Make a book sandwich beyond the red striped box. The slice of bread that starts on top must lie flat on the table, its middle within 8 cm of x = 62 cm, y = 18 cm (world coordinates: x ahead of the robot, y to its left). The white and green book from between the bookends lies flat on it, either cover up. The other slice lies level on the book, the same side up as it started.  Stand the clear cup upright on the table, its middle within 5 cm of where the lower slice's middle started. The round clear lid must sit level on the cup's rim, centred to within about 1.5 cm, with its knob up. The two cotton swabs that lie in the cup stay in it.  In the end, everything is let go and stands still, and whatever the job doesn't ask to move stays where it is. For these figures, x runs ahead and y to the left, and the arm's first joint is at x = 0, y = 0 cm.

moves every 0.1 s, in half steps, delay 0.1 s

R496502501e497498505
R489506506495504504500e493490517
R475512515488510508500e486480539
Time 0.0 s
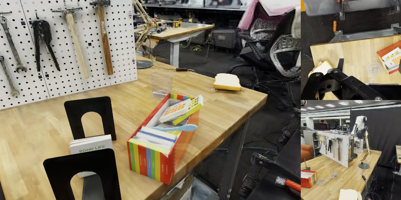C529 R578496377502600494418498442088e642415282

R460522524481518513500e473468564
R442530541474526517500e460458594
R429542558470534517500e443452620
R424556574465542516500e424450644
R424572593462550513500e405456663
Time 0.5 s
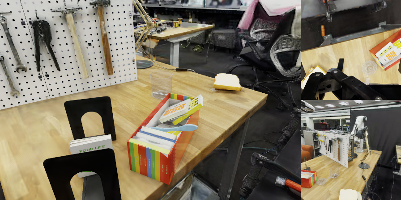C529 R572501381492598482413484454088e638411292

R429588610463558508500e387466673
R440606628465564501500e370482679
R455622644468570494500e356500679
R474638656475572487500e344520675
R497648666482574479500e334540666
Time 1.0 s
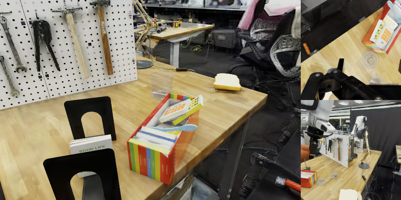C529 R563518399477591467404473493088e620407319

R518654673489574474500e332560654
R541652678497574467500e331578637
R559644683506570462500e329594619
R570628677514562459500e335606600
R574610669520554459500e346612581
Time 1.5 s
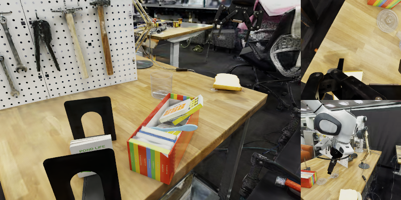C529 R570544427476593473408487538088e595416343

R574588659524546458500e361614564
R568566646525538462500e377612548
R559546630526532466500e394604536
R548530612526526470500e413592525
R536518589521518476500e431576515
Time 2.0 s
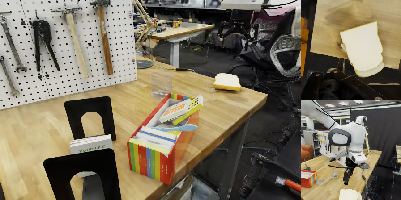C529 R584559451492599490420500560088e574433354

R522510564515512482500e452554508
R510504541511508490500e470534504
R503498527509506495500
R499496517506506498500
R496494512504504501500
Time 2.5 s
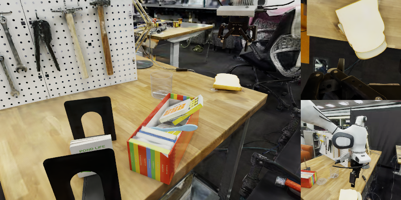C529 R588561460501600496423503564088e566441357

R495494510504504501500
R494496508
R496496508
R497498505
hold
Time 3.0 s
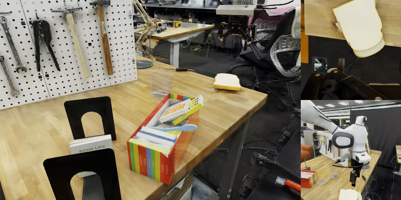C529 R587560461500600498424502565088e566442357

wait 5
R505520509
R510538518
R522576535
R532610552
R536626557
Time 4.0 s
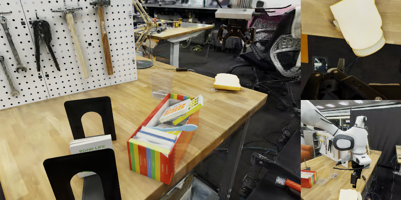C529 R588565463501600499426501567088e565446359

R536628556498494501500
R525618544498494501500
R511606534501492502500
R500590525501492502500
R495582516501492504500
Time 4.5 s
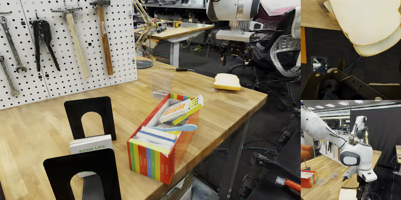C529 R594586470502600498426503567088e567461370

R494562513499494504500
R496548512499494504500
R498536511499494504500
R497528509500496506500
R498520507500496506500
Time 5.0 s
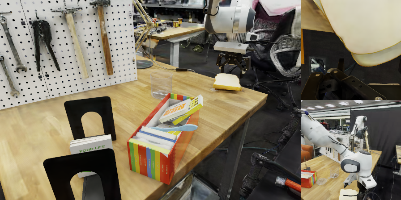C529 R594597471503600498425504566088e567468373

R497512505500496506500
R497508505500496506500
R496504506500496506500
R495504504500496506500
R497506503500496506500
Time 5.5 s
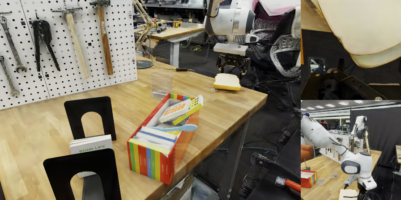C529 R594598471503600498425503567088e567470374

R499504503499496504500
hold
hold
R496496499
R495496497
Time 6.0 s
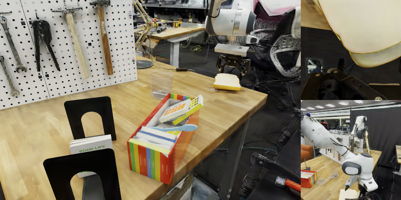C529 R594599472501600498424502565088e569470375

R496496495
R498496494
R501496496
R501496496
R494494489
R488494483
R482494479500498500500
R478494473500496500500
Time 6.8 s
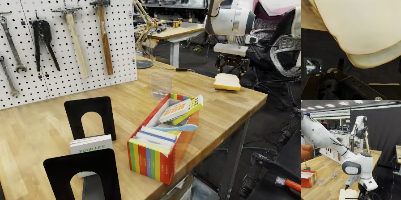C529 R593599472500600498424501565088e569470375

R478496473499490498500
R481496475499486498500
R482496477501482497500
R484496478501480497500
R484496478501480497500
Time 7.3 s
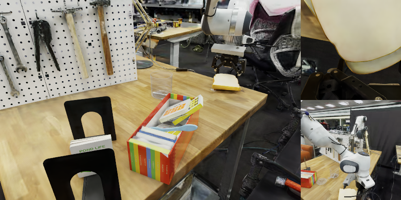C529 R588599470500600498419501559088e567468373

R486496477499480498500
R486496477499480496500
R486496477499478496500
R488496477501478496500
R490496476501478496500
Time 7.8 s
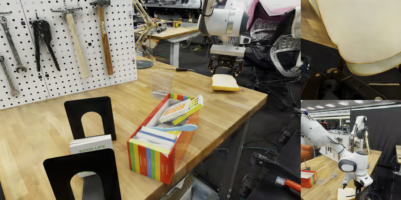C529 R583599468499600499412500548088e566467372

R491496473499478496500
R491496473498478494500
R491496473498478494500
R493496473500478494500
R493496473500478494500
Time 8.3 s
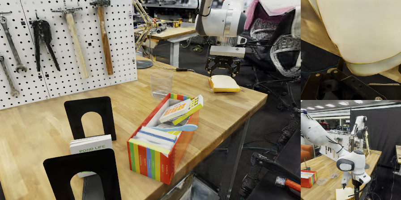C529 R579599466499600499407499536088e565466370

R495496472500478494500
R496496470499478496500
R497496467499478496500
R506496460499482496500
R511496452498484494500
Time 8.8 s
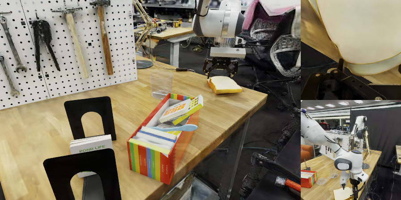C529 R576599463499600499403499523088e563464369

R516496446498486494500
R519494443500486494500
R521494442501486496500
R523494442501488496500
R521492442499488496500
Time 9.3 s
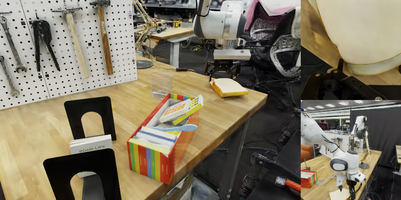C529 R577599456500600499401500514088e563460366

R521492444499490498500
R521492449501490497500
R520492453502490499500
R516492465
R513490477
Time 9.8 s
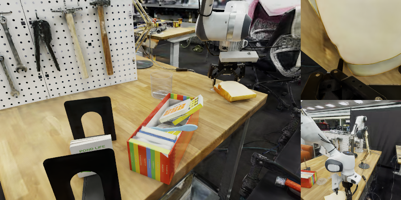C529 R579599449501600498400501506088e563456364

R510490486
R510492492
R508494493
R509496495
R509496495
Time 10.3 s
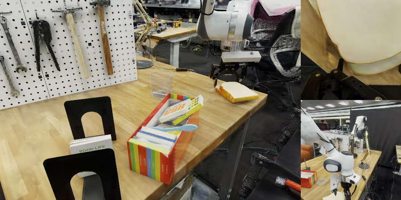C529 R580599447501600498400501505088e563454363

R507496496
R504496499
R503496501
R503496503
R501498504
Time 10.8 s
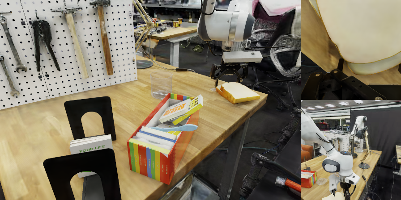C529 R580598446501600499400501506088e563453363

hold
hold
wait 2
R503502491500496500500
R508502478500492500500
R513502468500488500500
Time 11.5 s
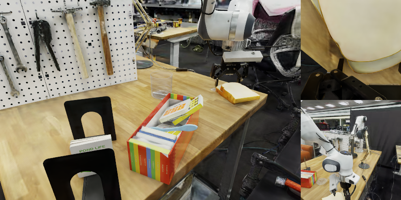C529 R581598446501600499400501505088e563453362

R515500463500484500500
R514498459500484500500
R511498458500482500500
R509496459500482500500
R509496459501482502500
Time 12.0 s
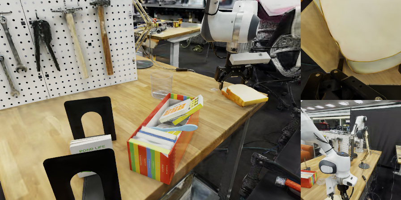C529 R584599440502600499400502495088e563451361

R508496461501484502500
R507496464503486501500
R504496475503490501500
R499496485503494501500
R498496494
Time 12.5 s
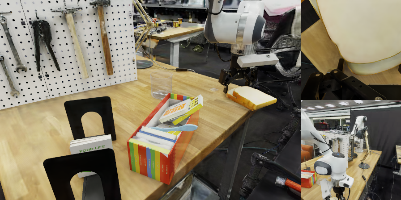C529 R586598434502600499401502486088e564448360

R496498499
R496498501
R496498501
R497498503
hold
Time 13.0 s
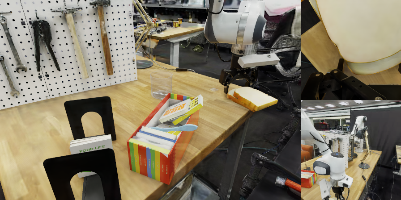C529 R586598433503600499401502485088e564447359

hold
hold
hold
hold
hold
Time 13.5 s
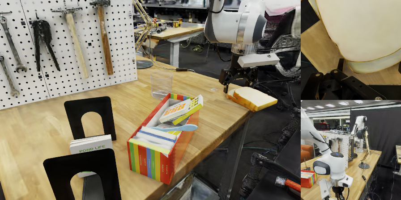C529 R586598433502600500401502485088e565446359

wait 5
R501480508
R503460516
R490420520500506500500
R479390518497510499500
R446364501496520499500
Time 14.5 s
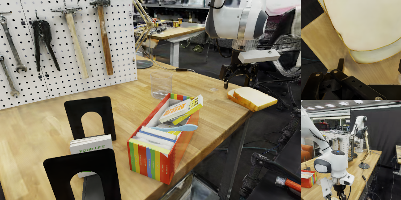C529 R586593437502600502401502486088e566443358

R423352484494528500500
R395360470494534500500
R380374464494538500500
R365408463493538498500
R356436468492538496500
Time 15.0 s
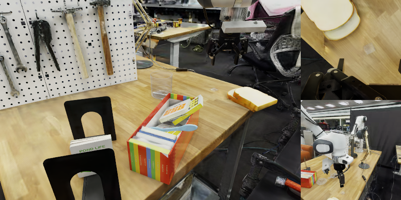C529 R568568438499600502400499502088e566432344

R351468476494538494500
R346486486495538491500
R351498495496538489500
R357510502497536486500
R377516505497530486500
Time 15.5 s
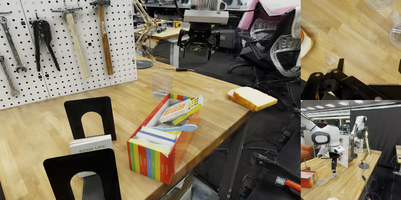C529 R538561433495600499403495524088e561432335

R392520507499526485500
R422518507497522486500
R441516507498518488500
R466514505499512490500
R480512504499508490500
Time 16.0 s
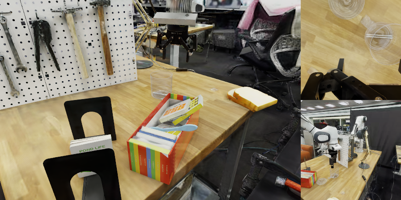C529 R521562433497600500407497536088e554439333

R490510501497506491500
R493508498497504491500
R495508497497504492500
R496508499497504492500
R498508501499504492500
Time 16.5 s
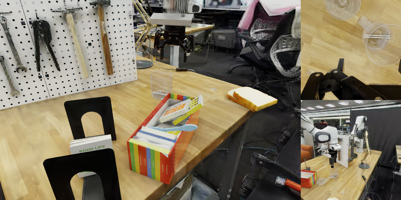C529 R519562433498600499407498538088e553440333

R501506502499502492500
R503502501500500494500
hold
R502496499
R504496499
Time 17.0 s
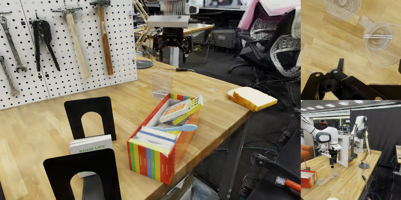C529 R519564433501600499408502539088e551443333

R501496497
R501498497
R501498496
R501498496
R501498496
R501498496
R495514485501500502460
R491530473501500502460
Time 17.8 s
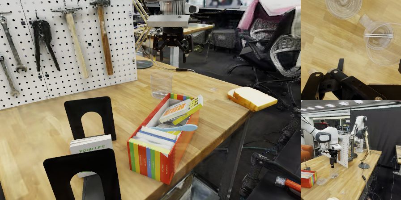C529 R519564434502600499408502538086e551443333

R490546470501500502460
R491556473501502502465
R494562487503502503474
R496566499506502504484
R497564509506504504494
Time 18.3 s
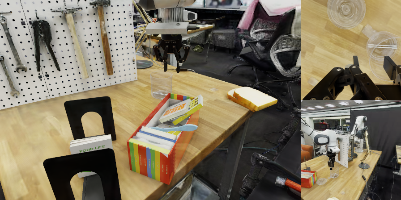C529 R518570428503600496407505537042e550445332

R498562513506502504500
R497546516506502504500
R496532518504502507500
R492520520504500507500
R489514518505500509500
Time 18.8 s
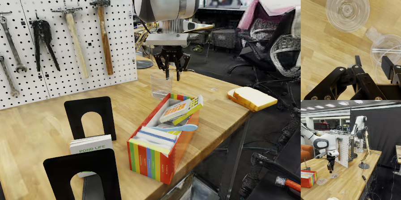C529 R519577427505600497408506539040e548448332

R487512519505500509500
R487512517504500507500
R492512515504498505500
R496510512
R498506507
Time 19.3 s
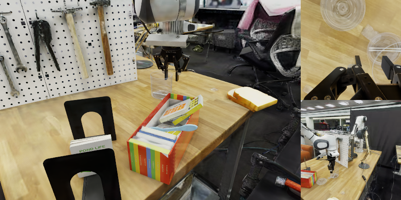C529 R518578429502600498408502539040e548449333

R499504503
hold
hold
hold
hold
R502498499500500500460
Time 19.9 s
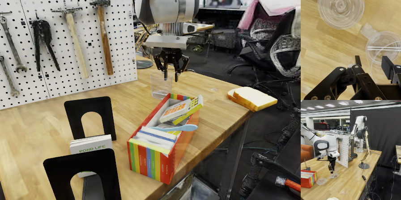C529 R517578430501600499408502538040e547450334

R502498499500500500460
R501498497500500500463
R501498497500502500472
R501498497500502500482
R501498497500502500492
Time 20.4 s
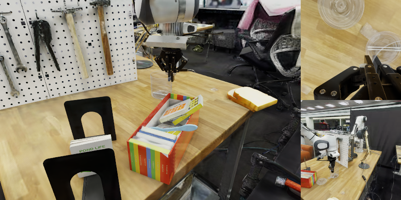C529 R517578430501600499408502538007e547449334

R501498497500500500493
R501498497500500500493
R501498497500500500493
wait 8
R501476497
R501452497
R513420500
R525392498
R568404500494500500494
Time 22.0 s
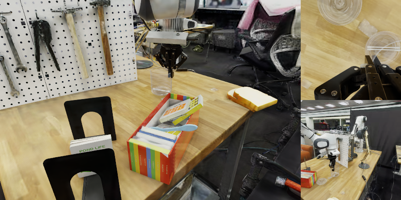C529 R518573431501600502408500538006e548447332

R607424504491502499494
R645456510491500499494
R667476513491498499494
R673488520492496501494
R671488527494496502494
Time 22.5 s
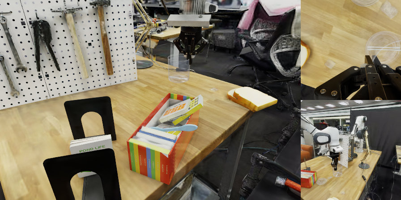C529 R539563435502600500408502540006e555438333

R667486532
R661484534
R655484534
R649484536
R628488535
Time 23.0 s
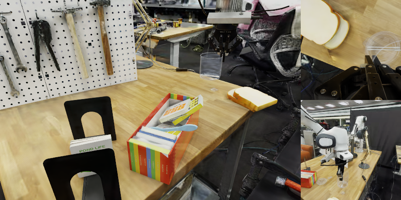C529 R572564441502600498408503540006e562434341

R610492533
R575508528
R547524522
R516542518
R503554516
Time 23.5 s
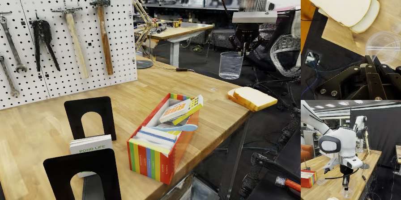C529 R591565444501600497408502540006e567434349

R499556517
R502552518
R503544522
R504534526
R501528529
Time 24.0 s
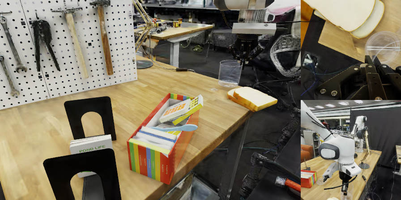C529 R591574442501600497408502539006e567437353

R500526532
R500520532
R499514530
R499508530
R499506530
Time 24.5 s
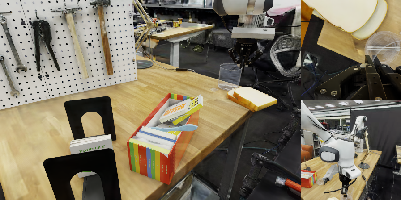C529 R592577442501600497408502539006e566439354

R499504530
R499506528
R500506525
R501506516
R501504508
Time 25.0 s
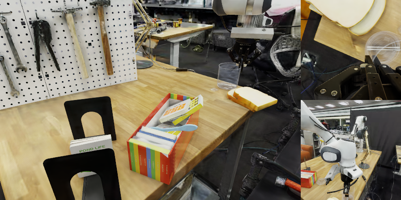C529 R591578445501600498408501539006e566440356

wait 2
R499498496
R499496496
R499496496
R499496496
R499496496
R499496496
R499496496
R499496496
R499496496500500500534
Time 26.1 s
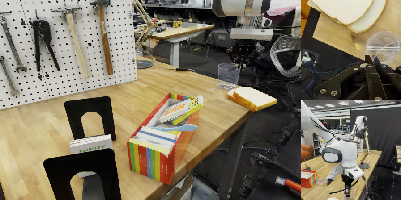C529 R592578447501600499408501538006e566441356

R499496496500500500534
R499496496500500500532
R499498496500500500523
R501498496500502500514
R501498496500502500505
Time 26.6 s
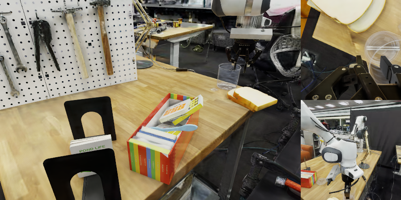C529 R591578447501600499408501538037e566441356

R501498496
R501500496
R501500496
hold
hold
hold
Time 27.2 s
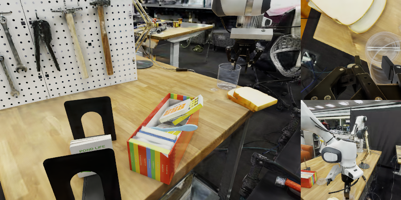C529 R592578446501600499408501538040e566441356

R498478501
R500458500
R492432496
R485414488
R455428467496496499500
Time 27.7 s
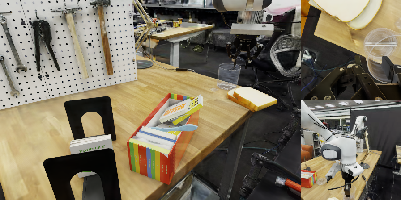C529 R591572447501600501408501540040e566439353

R429452446494492500500
R397480425494490500500
R378500414495488497500
R371508411496488495500
R373508416500488494500
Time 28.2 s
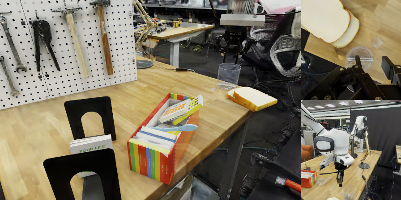C529 R574566437498600499407499536040e565432342

R374508420502488493500
R373508424502488493500
R372508427503488495500
R371508430503488495500
R377508436503488497500
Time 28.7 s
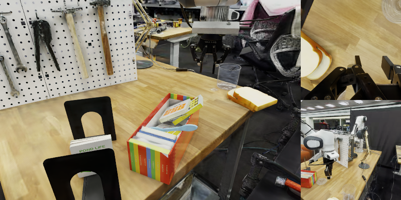C529 R547568420500600498404500529040e560431328

R383506440503488497500
R399504456503490497500
R409502469503492497500
R432502485503494497500
R450502496503494495500
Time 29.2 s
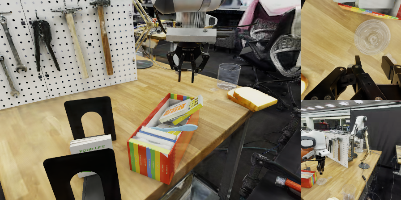C529 R527570406499600497403500524040e558431320

R473504507504496494500
R485504513504496492500
R493504517504498492500
R496506518504498492500
R496506518503498495500
